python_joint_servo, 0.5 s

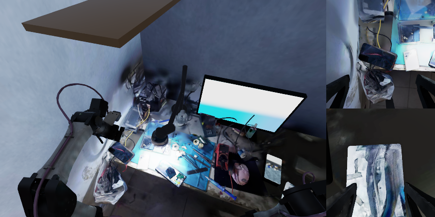R joints -79 92 27 9 -22 -28, 124 -610 29, 46 -45 -77, -70 -72 0, 64. L joints -4 86 83 -63 5 11, 343 275 240, 39 -11 -91, -26 -96 0, 90. Camera -95 20 879, 69 2 -72, 2 -100 -1
right.servo_j([-1.371, 1.612, 0.477, 0.165, -0.376, -0.482])
right.gripper.move(0.064)
left.servo_j([-0.064, 1.495, 1.441, -1.104, 0.080, 0.189])
left.gripper.move(0.090)

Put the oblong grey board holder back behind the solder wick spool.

right.servo_j([-1.371, 1.612, 0.477, 0.166, -0.371, -0.480])
right.gripper.move(0.023)
